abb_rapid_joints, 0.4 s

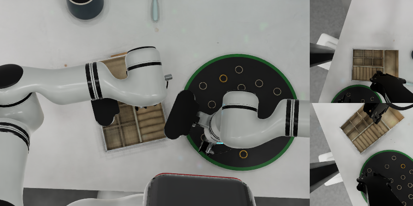R joints 58 105 26 88 56 -70 -164, 213 -61 34, 0 2 -100, 94 -34 0, 25. L joints -57 -106 -45 -87 -47 90 -4, 296 114 71, 11 3 -99, 93 35 11, 1. Camera 76 50 1067, 20 2 -98, 10 -99 0
T_ROB_R: MoveAbsJ [58.2,104.7,25.5,87.8,55.6,-70.3,-164.2], vmax, fine, tool0;
T_ROB_R: g_MoveTo 24.6;
T_ROB_L: MoveAbsJ [-56.6,-105.6,-45.0,-86.7,-47.1,90.2,-4.0], vmax, fine, tool0;
T_ROB_L: g_MoveTo 1.1;

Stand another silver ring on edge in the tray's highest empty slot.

T_ROB_R: MoveAbsJ [59.0,106.8,25.3,83.5,56.5,-70.2,-165.5], vmax, fine, tool0;
T_ROB_R: g_MoveTo 23.9;
T_ROB_L: MoveAbsJ [-56.3,-106.9,-42.4,-86.7,-44.4,89.2,-4.3], vmax, fine, tool0;
T_ROB_L: g_MoveTo 0.0;
